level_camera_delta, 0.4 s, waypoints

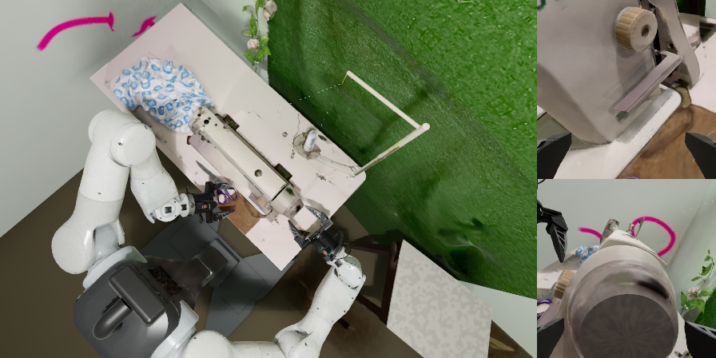R 119 971 55, -68 2 74, 67 -38 63, 79. L -136 1016 118, 79 59 16, 0 26 -97, 78. Camera 1133, 1 98 19, 100 -1 0

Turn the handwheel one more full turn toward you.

R537499464478524512501 L500500500500500500501
